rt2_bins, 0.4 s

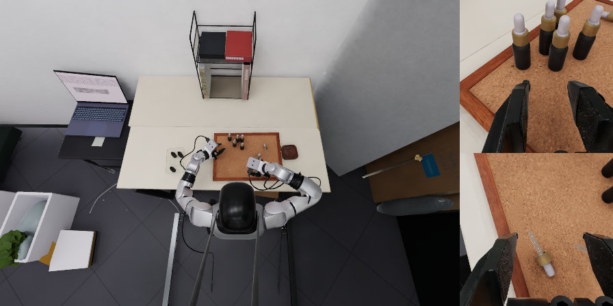R 251 -74 109, 29 55 -78, 94 -30 14, 57. L 378 86 74, 58 -70 -41, -76 -64 3, 32. Camera -28 23 1045, 36 2 -93, 1 -100 -1

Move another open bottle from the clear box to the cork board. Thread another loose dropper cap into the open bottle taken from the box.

0 128 124 120 115 135 150 76 122 172 141 133 134 169 52
